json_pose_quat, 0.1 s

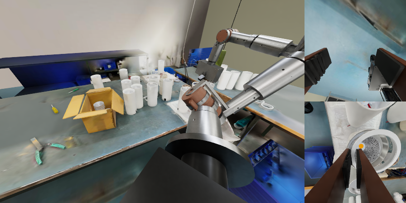R 211 -769 206, 10 -6 -99, 86 -49 12, 7. L 579 454 -47, 2 1 -100, 0 -100 -1, 72. Base. Head -54 34. Camera 116 -59 514, 47 -67 -57, -82 -58 0
{"right": {"position": [0.211, -0.769, 0.206], "rotation": [0.049, 0.864, 0.500, 0.030], "gripper": 0.007}, "left": {"position": [0.579, 0.454, -0.047], "rotation": [0.005, -1.000, 0.001, -0.009], "gripper": 0.072}, "base": [0.000, 0.000, 0.000], "head": [-0.951, 0.600]}

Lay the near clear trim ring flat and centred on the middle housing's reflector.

{"right": {"position": [0.211, -0.769, 0.204], "rotation": [0.049, 0.864, 0.501, 0.030], "gripper": 0.003}, "left": {"rotation": [0.005, -1.000, 0.001, -0.010]}, "head": [-0.949, 0.600]}
